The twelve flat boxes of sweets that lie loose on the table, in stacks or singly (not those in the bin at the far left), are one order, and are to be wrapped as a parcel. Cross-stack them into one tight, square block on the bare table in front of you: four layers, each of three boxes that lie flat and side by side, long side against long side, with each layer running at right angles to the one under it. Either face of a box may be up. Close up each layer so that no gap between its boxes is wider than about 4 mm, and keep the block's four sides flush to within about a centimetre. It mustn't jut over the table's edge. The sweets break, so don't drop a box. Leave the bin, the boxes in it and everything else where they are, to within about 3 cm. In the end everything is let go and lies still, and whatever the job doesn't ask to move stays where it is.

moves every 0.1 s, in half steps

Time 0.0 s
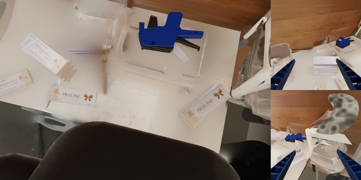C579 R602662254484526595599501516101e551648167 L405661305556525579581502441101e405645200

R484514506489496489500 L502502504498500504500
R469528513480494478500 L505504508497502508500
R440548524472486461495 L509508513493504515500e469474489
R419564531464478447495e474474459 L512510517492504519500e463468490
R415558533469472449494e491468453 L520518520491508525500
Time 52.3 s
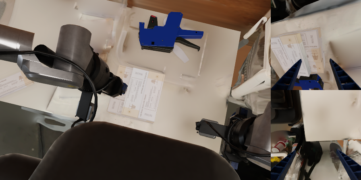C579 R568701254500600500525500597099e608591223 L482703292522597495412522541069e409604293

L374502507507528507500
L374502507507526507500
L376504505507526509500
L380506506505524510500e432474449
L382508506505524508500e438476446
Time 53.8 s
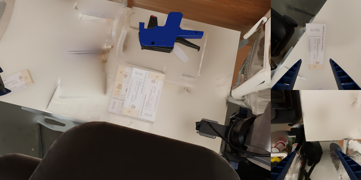C579 R568701254500600500525500597099e608591223 L397714300500600501457499590069e377588267

L489524495
L497508494
L502502498
hold
L502502498
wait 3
L496520498
L492538499
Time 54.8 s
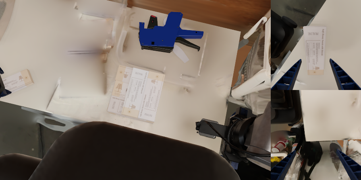C579 R568701254500600500525500597099e608591223 L396720299500600501458499591069e378592268

L493540495
L498536498
L500522500500502500473
L498508500500502500473
L498500500500500500460
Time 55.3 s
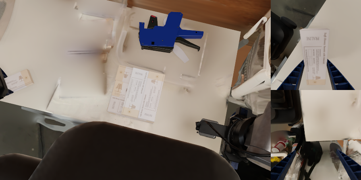C579 R568701254500600500525500597099e608591223 L395725299500600500459500591051e379596270

L500498500500500500460
L508472499500496500460
L516446498500494500460
L549430503502488500490
L579426502502480500490
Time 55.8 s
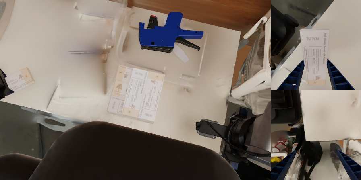C579 R568701254500600500525500597099e608591223 L402715297499600499451500587051e378591269

L599436502502478498490
L599450504502476498490
L607462501502476498490
L614468498502476500490e519534528
L618472498502474500490e528548535
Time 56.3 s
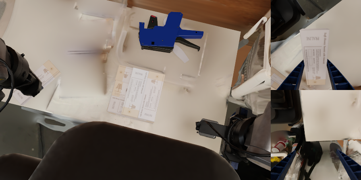C579 R568701254500600500525500597099e608591223 L428704296499600500430499571051e383593274

L620478496500472498490
L624480495500472498490
L629482499502470498490
L632486496502470498490
L633488498502468498490
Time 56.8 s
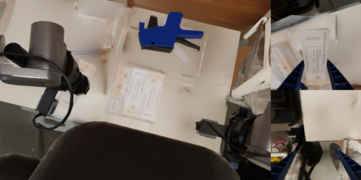C579 R568701254500600500525500597099e608591223 L460701294499600499411500546051e400607287

L637492498502468498490
L636496496502468500490
L602502495502478500490
L566504499502486498490
L526504503502492500490e531488511
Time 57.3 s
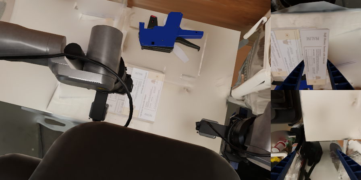C579 R568701254500600500525500597099e608591223 L486701293500600500403500525051e422616294

L510498503e513482511
L499498506
L498498504
L498498504
L498498504
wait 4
L498516502
L498532502
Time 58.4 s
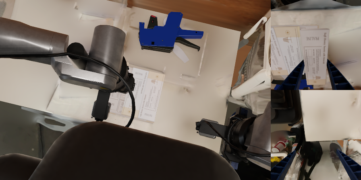C579 R568701254500600500525500597099e608591223 L486703294500600501403500524051e424614295

L498538496
L501536494e515494505
L502526496e515486508
L500516500
L502508498498500500514
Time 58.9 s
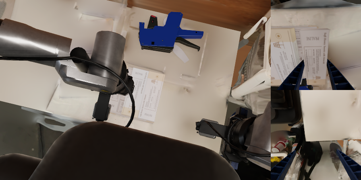C579 R568701254500600500525500597099e608591223 L485709294500600501403500525051e426615295

L504502496498500500510
L504496496496500484507
L504490496493502471500e435482491
L494492499491500469500e420482484
L496492496491500467500
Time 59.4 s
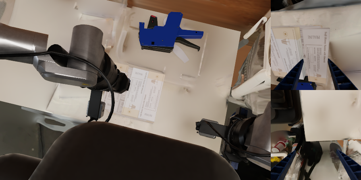C579 R568701254500600500525500597099e608591223 L487708294520598495405520525059e415612293

L509496491494498477500
L523498490495498488500
L531498489497500492500
L523500492
L509492493500500502500
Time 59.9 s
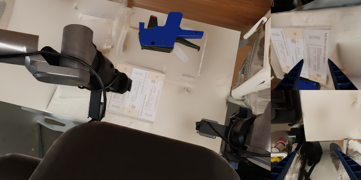C579 R568701254500600500525500597099e608591223 L490707292528596493407529523059e410612292

L502484496
L484470500500502504540
L464464502501500506540
L427466510505500512526
L392472509506500517508
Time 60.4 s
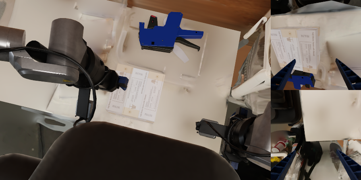C579 R568701254500600500525500597099e608591223 L479699293520598495405521524099e405606291

L376482509504500520500e430468465
L376492509504500520500e434476461
L378500507504500520500
L378504507504500520500
L408510504501500514500
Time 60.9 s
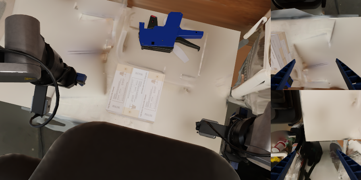C579 R568701254500600500525500597099e608591223 L448698297503600500403503525100e390597282

L440514500501500510500
L474510499
L492504497e493508493
hold
hold
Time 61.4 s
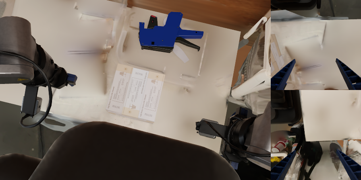C579 R568701254500600500525500597099e608591223 L442699297500600500403500524100e387597280

hold
hold
hold
hold
hold
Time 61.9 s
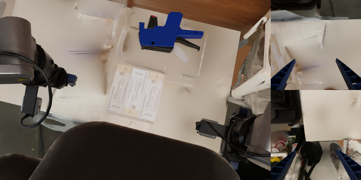C579 R568701254500600500525500597099e608591223 L442699297500600500403500525100e387597280

hold
hold
hold
hold
hold
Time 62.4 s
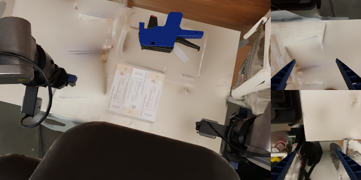C579 R568701254500600500525500597099e608591223 L442699297500600500403500525100e387597280

hold
hold
hold
hold
hold
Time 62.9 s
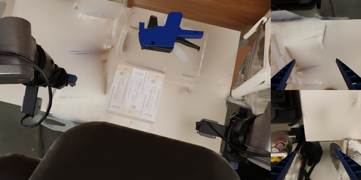C579 R568701254500600500525500597099e608591223 L442699297500600500403500525100e387597280

done
